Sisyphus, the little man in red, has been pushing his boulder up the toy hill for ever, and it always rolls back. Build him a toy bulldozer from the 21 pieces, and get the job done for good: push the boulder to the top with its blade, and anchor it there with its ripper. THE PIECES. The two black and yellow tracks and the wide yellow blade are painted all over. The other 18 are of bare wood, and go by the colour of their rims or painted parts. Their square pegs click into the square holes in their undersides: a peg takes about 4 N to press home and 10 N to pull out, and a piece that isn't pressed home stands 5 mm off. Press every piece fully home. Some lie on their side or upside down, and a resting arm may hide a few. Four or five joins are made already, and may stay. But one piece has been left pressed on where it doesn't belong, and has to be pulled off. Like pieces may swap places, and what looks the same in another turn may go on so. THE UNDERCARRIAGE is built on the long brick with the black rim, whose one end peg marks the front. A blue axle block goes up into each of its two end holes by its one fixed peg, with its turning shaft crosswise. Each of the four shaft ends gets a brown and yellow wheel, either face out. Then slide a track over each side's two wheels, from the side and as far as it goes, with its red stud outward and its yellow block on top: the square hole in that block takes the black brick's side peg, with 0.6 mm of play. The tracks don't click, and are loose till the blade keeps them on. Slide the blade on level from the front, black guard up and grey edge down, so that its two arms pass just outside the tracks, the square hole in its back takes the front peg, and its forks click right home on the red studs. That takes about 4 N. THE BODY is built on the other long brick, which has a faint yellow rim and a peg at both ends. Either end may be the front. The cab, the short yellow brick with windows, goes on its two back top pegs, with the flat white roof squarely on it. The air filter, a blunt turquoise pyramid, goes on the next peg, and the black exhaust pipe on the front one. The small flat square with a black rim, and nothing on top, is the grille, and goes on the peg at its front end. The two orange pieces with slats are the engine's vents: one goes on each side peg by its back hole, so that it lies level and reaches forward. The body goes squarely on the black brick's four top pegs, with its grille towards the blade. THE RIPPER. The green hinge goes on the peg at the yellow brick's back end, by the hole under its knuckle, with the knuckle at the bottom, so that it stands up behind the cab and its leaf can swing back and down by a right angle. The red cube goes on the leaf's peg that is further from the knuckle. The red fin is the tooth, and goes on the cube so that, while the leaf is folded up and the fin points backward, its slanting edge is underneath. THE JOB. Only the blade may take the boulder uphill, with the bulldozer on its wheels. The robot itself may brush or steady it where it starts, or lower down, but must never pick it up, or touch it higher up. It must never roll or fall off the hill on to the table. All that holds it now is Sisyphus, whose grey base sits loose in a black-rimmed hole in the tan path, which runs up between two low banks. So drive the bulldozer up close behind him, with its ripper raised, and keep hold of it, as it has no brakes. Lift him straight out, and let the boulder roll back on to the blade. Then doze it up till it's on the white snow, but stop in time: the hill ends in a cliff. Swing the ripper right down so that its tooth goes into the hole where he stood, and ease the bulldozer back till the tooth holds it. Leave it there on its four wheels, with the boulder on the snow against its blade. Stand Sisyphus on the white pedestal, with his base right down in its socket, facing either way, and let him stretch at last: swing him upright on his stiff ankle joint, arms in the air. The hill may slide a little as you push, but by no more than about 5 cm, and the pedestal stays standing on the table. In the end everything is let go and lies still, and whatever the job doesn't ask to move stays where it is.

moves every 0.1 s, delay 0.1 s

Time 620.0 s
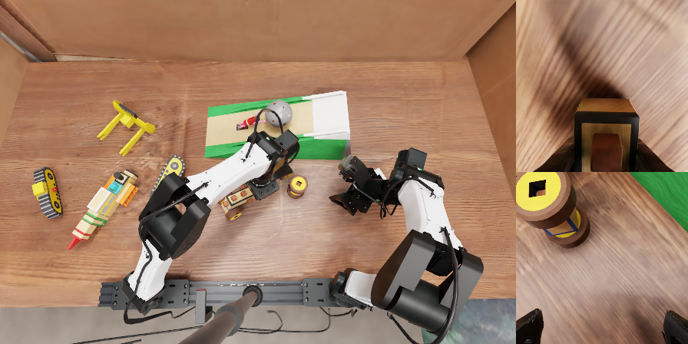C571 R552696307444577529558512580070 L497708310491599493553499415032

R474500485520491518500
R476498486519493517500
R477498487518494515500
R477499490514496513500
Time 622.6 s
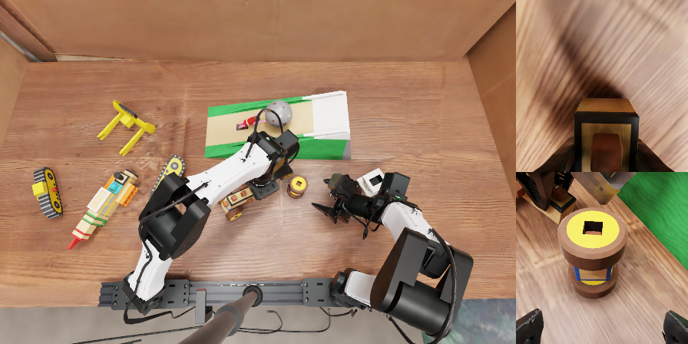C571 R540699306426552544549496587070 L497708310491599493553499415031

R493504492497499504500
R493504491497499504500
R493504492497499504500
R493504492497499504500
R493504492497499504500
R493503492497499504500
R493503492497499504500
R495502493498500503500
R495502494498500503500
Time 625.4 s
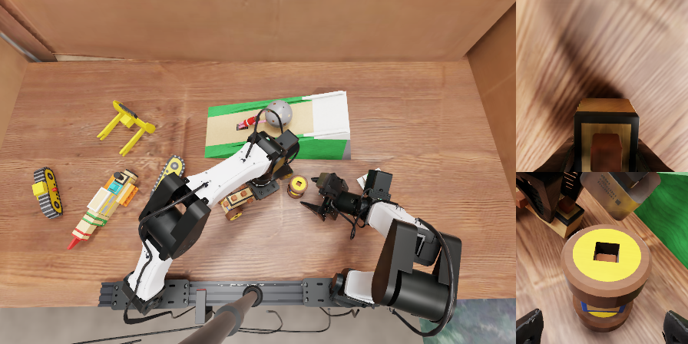C571 R532702308422548541545497589070 L497708310491599493553499415031

R494510503495502499500
R497509501495502499500
R498509501496503499500
R497509502497502499500
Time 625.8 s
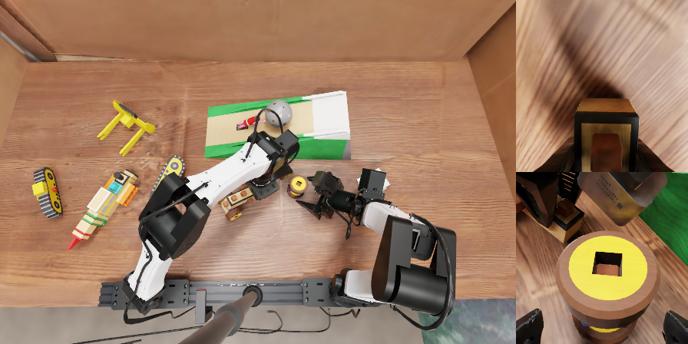C571 R529703310422547541545498589070 L497708310491599493553499415031

R496509502497502499500
R496510502497502498500
R498508501497502498500
R501507500496502498500
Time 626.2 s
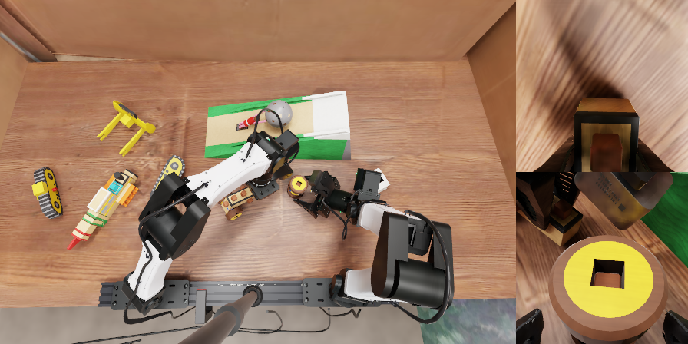C571 R527705310422547541545498589070 L497708310491599493553499415031

R503506501497502498500
R503505501498502498500
R503504501498502498500
R503504501
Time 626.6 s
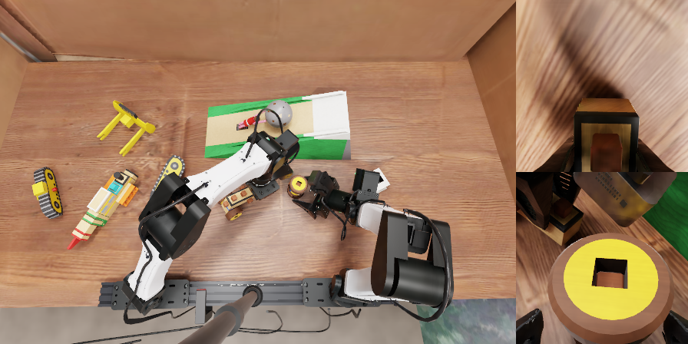C571 R527705310422547540546500589070 L497708310491599493553499415031

R503504501
R502504501
R502504501
R503504501
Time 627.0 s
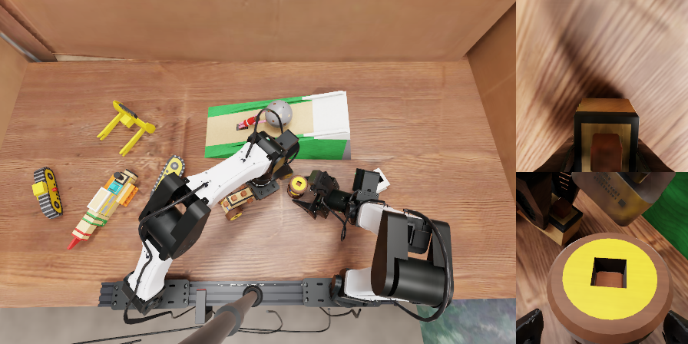C571 R527705310422548540546501589070 L497708310491599493553499415031

R503504501
R503504501
R503504501
R504506502500500496500
R505507502500499495500
R504506502500499495500
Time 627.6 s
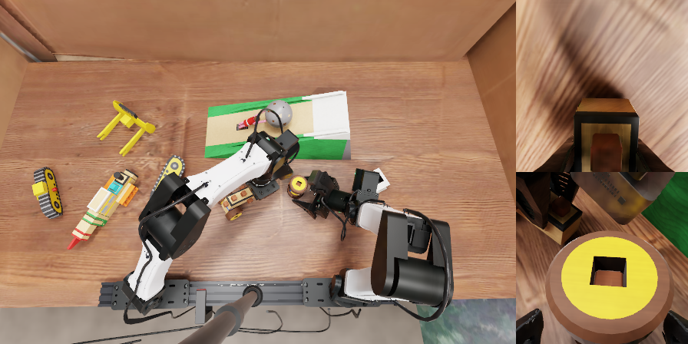C571 R527706310422549540547502588070 L497708310491599493553499415031

R504503505502499496500
R503499507503499497500
R502496507503499499500
R502496507
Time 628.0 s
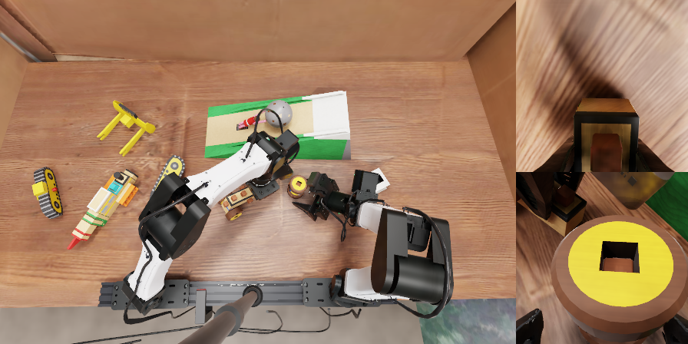C571 R527707309423550539546502589070 L497708310491599493553499415031

R502496507
R502496507
R502496507
R502496507
R502496506
R501497504
R501499502
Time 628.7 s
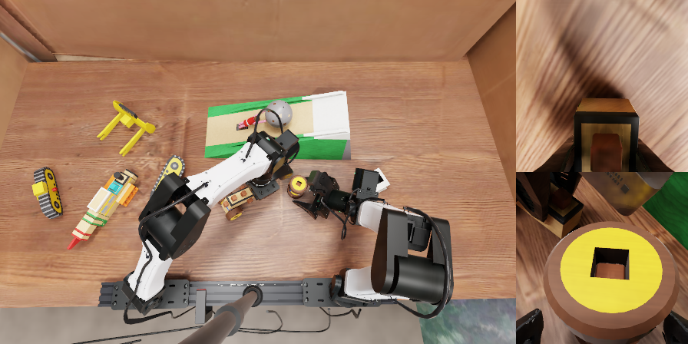C571 R527707310423550539545501589070 L497708310491599493553499415031

R501499502
R501499502
R501499502
R501499502
R501499502
hold
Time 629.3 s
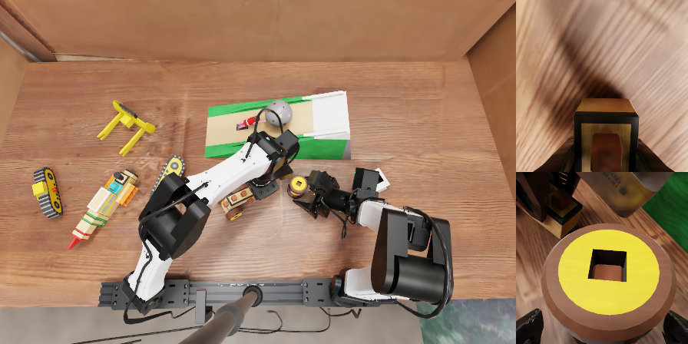C571 R528706310423550539545500589070 L497708310491599493553499415031

hold
hold
hold
R500500500500500500460
R500500500500500500460
